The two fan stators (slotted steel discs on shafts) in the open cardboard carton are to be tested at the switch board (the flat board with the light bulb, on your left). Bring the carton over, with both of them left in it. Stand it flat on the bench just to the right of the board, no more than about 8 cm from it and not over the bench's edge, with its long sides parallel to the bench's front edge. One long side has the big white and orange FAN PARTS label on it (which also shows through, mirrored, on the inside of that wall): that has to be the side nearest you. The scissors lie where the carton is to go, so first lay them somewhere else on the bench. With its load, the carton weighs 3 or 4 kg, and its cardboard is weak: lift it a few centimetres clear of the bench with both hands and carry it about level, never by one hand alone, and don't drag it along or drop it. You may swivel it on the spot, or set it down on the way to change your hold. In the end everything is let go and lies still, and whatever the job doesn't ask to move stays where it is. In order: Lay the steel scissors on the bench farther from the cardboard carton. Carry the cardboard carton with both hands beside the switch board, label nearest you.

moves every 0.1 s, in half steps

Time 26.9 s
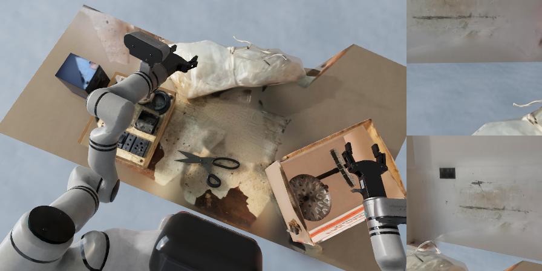C574 R602683295505526596600501495064e556676187 L486682363542556572587499450065e438671268

L500498504495492498500
L501498508492484496500
L503494509488476496500
L503494509483470494500e511474543
L507490506483470494500e508468550
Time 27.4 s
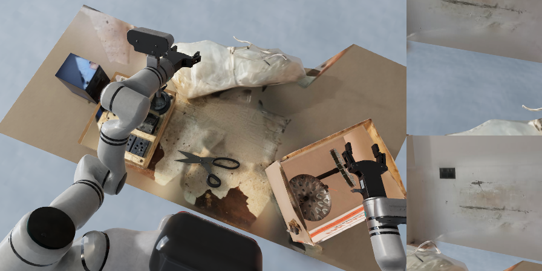C574 R602683295505526596600501495064e556676187 L487682365531563572594489469064e443668274

L496488508484468497500
L500488500483468495500
L502488495483468495500
L500490489483468495500
L505490483484468497500
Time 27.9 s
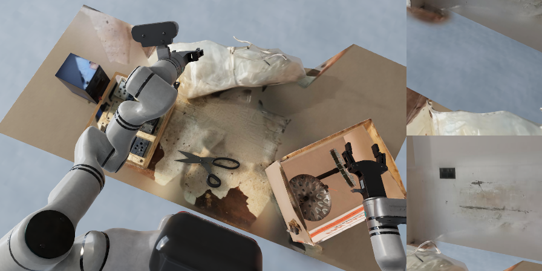C574 R602683295505526596600501495064e556676187 L487681363514573566598480502064e446658286

L507492474483468495500
L510490469483468495500
L512494464483468494500
L515494458483468494500
L517496449481468494500
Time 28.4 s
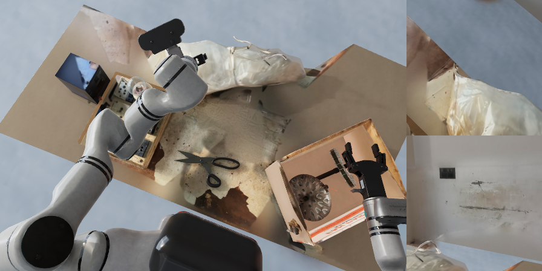C574 R602683295505526596600501495064e556676187 L490680353499583555591477535064e456648291

L522496443481468494500e539460509
L525502440483468494500e537466503
L526506437483470494500
L529516434483472494500
L531524433483474494500
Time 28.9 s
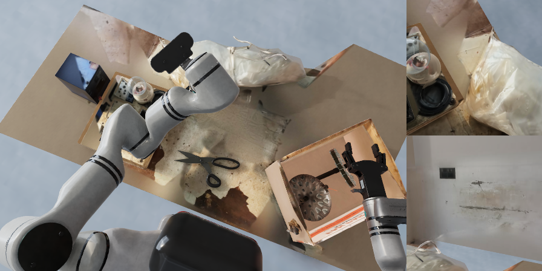C574 R602683295505526596600501495064e556676187 L495682339492591541576479561064e466642290

L528530437485476495500e522494490
L527532439486478497500e514494493
L525536442486480497500
L528540443488480496500
L528546443488482496500
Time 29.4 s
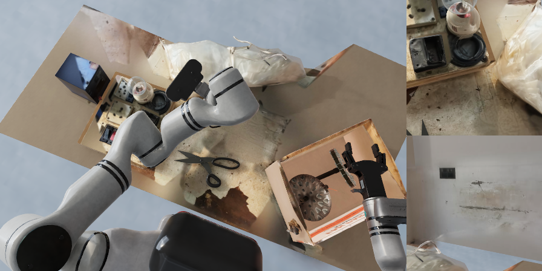C574 R602683295505526596600501495064e556676187 L502692323488596526558485580064e472643286

L528546447488484496500e507510489
L526548450488484496500e502508493
L525550452488484496500
L527552452490484495500
L528552449490484495500
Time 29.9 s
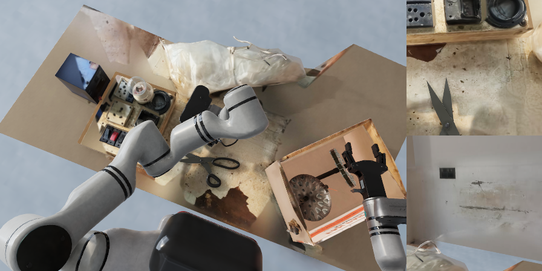C574 R602683295505526596600501495064e556676187 L509704310489598515544491589064e474646282

L527550452490484497500e505506490
L528548454490484497500e503502497
L518528472493492498500
L514524476495494498500
L519526472495492498500
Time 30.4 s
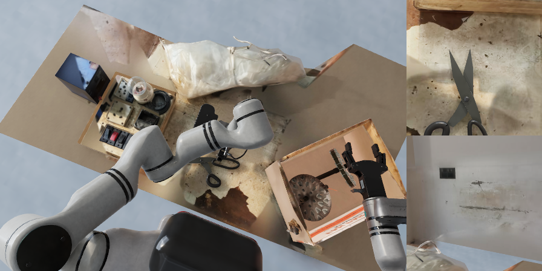C574 R602683295505526596600501495064e556676187 L514713302490599508533496594064e475647280

L517528470493492498500e503496501
L515518482495494498500e497490510
L510514488495494498500
L509512488
L508512486497496499500
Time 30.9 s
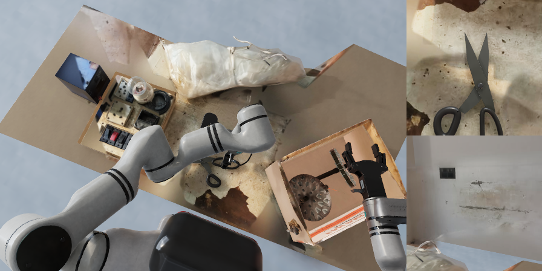C574 R602683295505526596600501495064e556676187 L517717298491599504528498596064e476647280

L510510486e499490509
L509510488497496499500e497486514
L508508493
L506508493497496499500
L505506492
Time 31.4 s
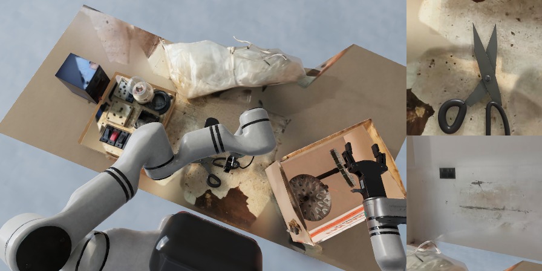C574 R602683295505526596600501495064e556676187 L519720295491600502525500597064e476645281

L504502494
L502500495e498492507
Le498492507
hold
hold
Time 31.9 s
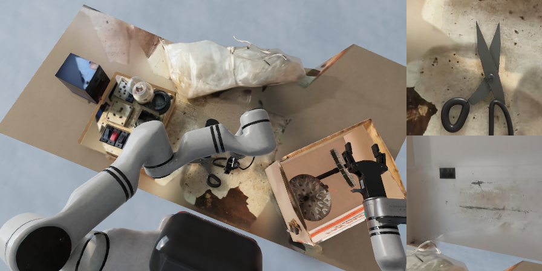C574 R602683295505526596600501495064e556676187 L519720295491600502525501597064e475645281

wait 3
L500512500
L500524500
L497544497
L495556498
L495538498e499500503
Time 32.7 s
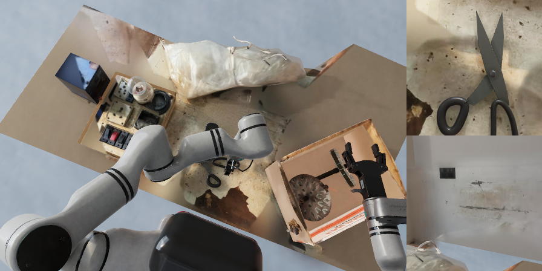C574 R602683295505526596600501495064e556676187 L519728294492600502525500597064e475647280

L497532499e500494504
L501532502
L498534501
L499526496
L497522497
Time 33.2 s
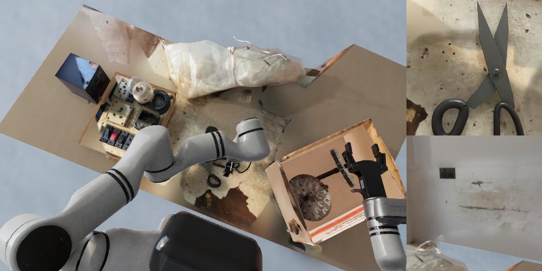C574 R602683295505526596600501495064e556676187 L519735294492600501525500597064e476647280

L497520499
L497518499e505492502
L498516501e506488504
L501514502
L499514503
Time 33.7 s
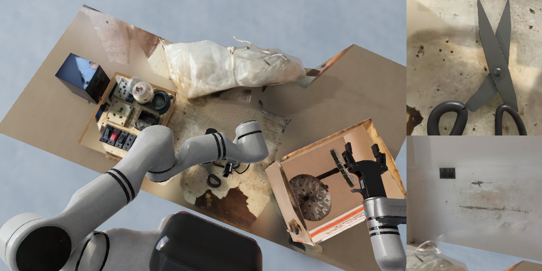C574 R602683295505526596600501495064e556676187 L519740295492600502525500597064e476646280

L499512498
L499506496
L499502496
L499502496
L497502497
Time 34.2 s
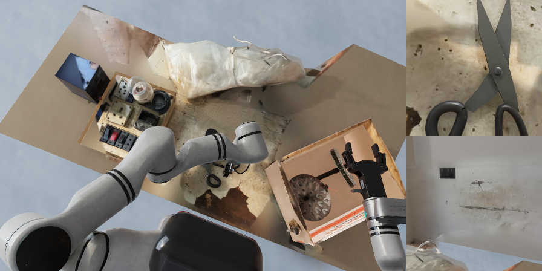C574 R602683295505526596600501495064e556676187 L519740295492600502525500597064e477646279

L497502497
hold
hold
hold
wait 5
L501500502500500500460
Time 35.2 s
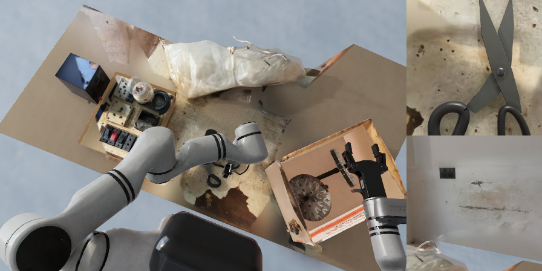C574 R602683295505526596600501495064e556676187 L519741294492600502525501597059e477646279

L501500502500500500460
L501500502500500500460
L502500499500500500463
L502500499500500500463
L502500499500500500463
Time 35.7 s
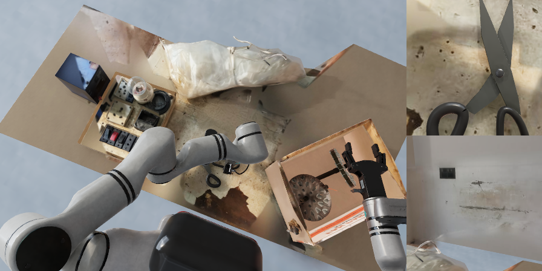C574 R602683295505526596600501495064e556676187 L519741294491600502525500597037e477646279

L500476500
L500452500
L488420509500502500490
L480400509500504500490
L471392513
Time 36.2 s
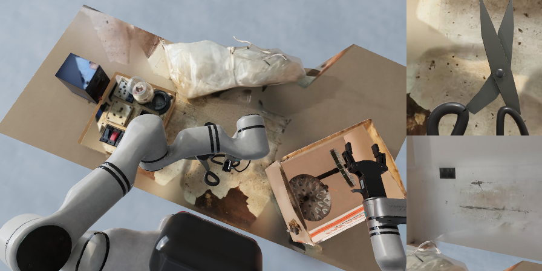C574 R602683295505526596600501495064e556676187 L517724294491600502527500596037e472643286

L467390514500504500490e467456548
L449402517500508500490e452462550
L432410525502512499490
L425440523500510500490
L429462522500510500490
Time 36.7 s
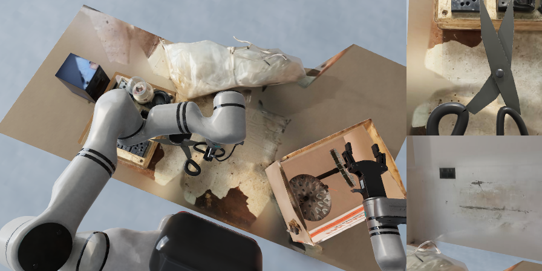C574 R602683295505526596600501495064e556676187 L502703298492600503536500593037e459636296

L434474518498510501490
L433482520498510501490
L430488519500512500490e425482523
L430490517500512500490e423476522
L428492520500512500490
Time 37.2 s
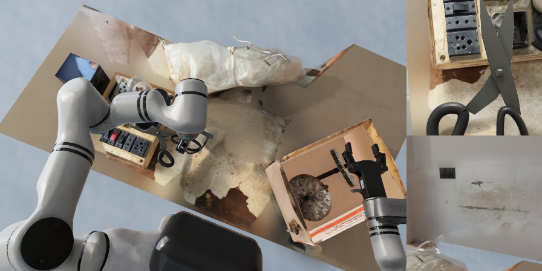C574 R602683295505526596600501495064e556676187 L486699302492600504547500588037e443633301

L427498521500510500490
L430498519500510500490
L430498519500510500490e422476501
L428498518500510500490e418472496
L428498520500510500490
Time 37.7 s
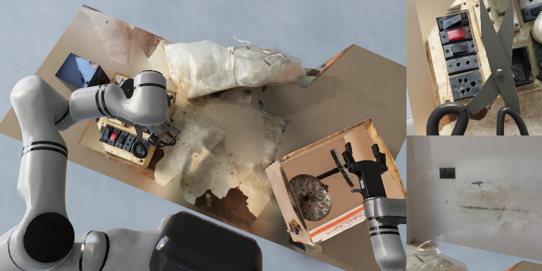C574 R602683295505526596600501495064e556676187 L468699307492600505556500583037e424630300

L430498517500510500490
L428498518500510500490
L428498518500510500490
L430498517500510500490
L427498516500510500490
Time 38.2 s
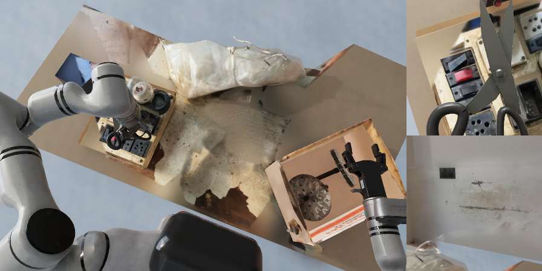C574 R602683295505526596600501495064e556676187 L453699311493600506565500576037e408628295

L429498515500510500490
L430498517500510500490
L430498517500510500490
L429498515500508500490
L427498516500510500490
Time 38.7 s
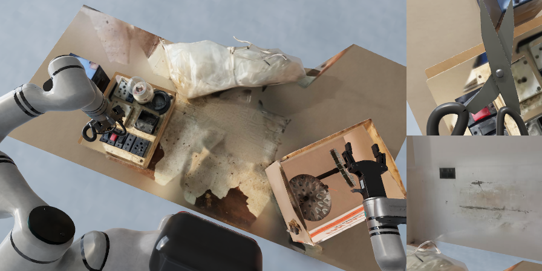C574 R602683295505526596600501495064e556676187 L433699315494600507574500567037e393624285

L425500517500510500490
L430498517500508500490
L431498515500508500490
L430498517500510500490
L429498515500510500490
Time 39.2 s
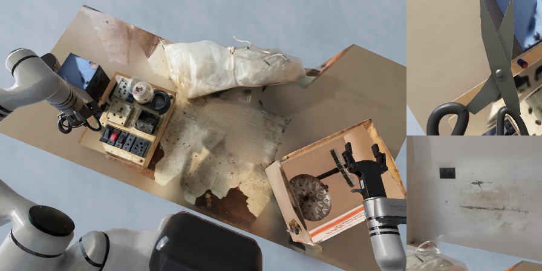C574 R602683295505526596600501495064e556676187 L416700319495600507581500558037e385621276

L430500517500510500490
L430502517500510500490e484502474
L432502517500508500490e487504477
L433512516500510500490
L432520518502510499490
